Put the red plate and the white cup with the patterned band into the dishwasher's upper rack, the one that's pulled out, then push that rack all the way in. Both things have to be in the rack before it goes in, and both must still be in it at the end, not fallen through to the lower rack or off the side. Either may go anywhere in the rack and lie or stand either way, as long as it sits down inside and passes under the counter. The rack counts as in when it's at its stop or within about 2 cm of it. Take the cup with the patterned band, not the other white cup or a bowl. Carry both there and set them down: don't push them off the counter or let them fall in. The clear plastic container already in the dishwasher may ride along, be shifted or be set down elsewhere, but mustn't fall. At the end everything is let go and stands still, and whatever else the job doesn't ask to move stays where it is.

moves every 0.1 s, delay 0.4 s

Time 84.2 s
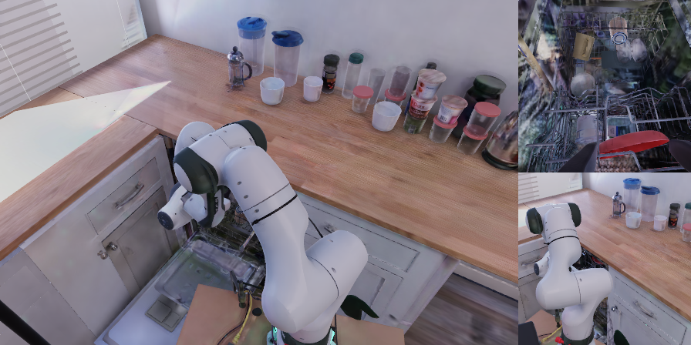C545 R464761492542541581412499547083e481632396

R512495487498505499500
R512496487498504499500
R512496487497504499500
R512496487497504499500
R512496487497504499500
R512496487498504499500
R512496487497504499500
R510496489498504499500
R509497491498504500500
R508497492498503499500
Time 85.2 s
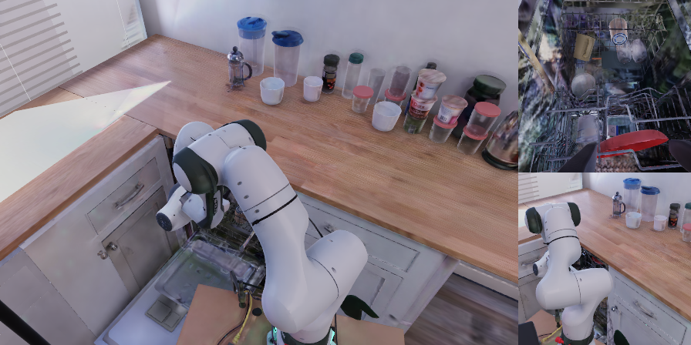C545 R464760490543541581412499547083e481631395

R508498492498503499500
R508498492498503499500
R508498492498503499500
R508498492498503499500
R508498492498503499500
R507498493498502499500
R505498496
R504499499
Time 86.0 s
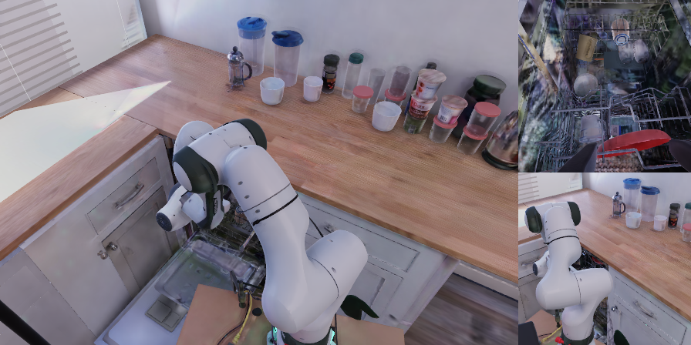C545 R465760489544541580413499549083e481630395

R503499500
R502500500
hold
hold
hold
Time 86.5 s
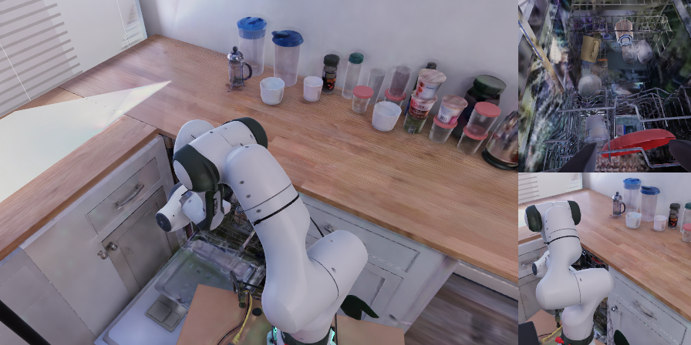C545 R466759487545542579413499550083e482629394

hold
hold
hold
hold
hold
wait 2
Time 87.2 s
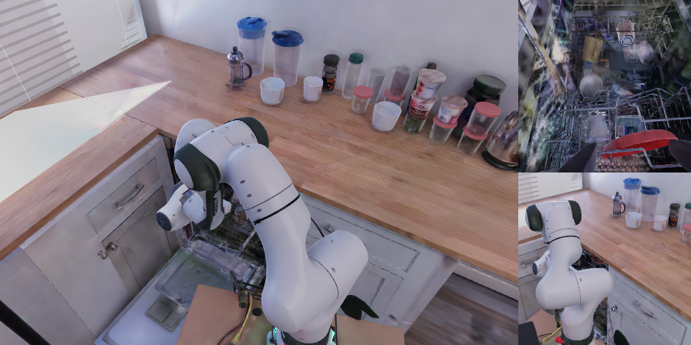C545 R467759487546542578413500550083e482629395

hold
hold
hold
hold
hold
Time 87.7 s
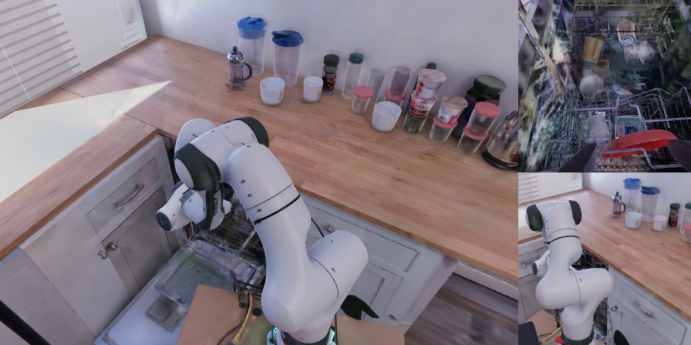C545 R467759487546542578413501550083e482629395

hold
hold
hold
hold
hold
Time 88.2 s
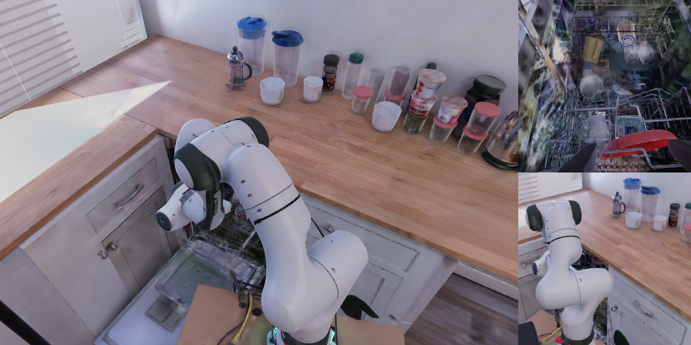C545 R467759487546542578413501550083e482629395

done
